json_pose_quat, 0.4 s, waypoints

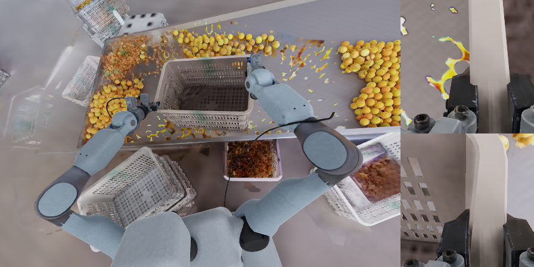R 683 -479 636, 72 -21 -66, -27 -96 1, 18. L 703 67 631, 65 -30 -70, -41 -91 0, 13. Camera 90 -238 1429, 39 14 -91, -25 -94 -25
{"right": {"position": [0.683, -0.479, 0.636], "rotation": [0.061, 0.903, -0.123, 0.406], "gripper": 0.018}, "left": {"position": [0.703, 0.067, 0.631], "rotation": [0.083, 0.902, -0.194, 0.378], "gripper": 0.013}}

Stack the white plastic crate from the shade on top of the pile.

{"right": {"position": [0.684, -0.479, 0.675], "rotation": [0.061, 0.901, -0.125, 0.411], "gripper": 0.000}, "left": {"position": [0.704, 0.069, 0.669], "rotation": [0.083, 0.901, -0.191, 0.380], "gripper": 0.000}}
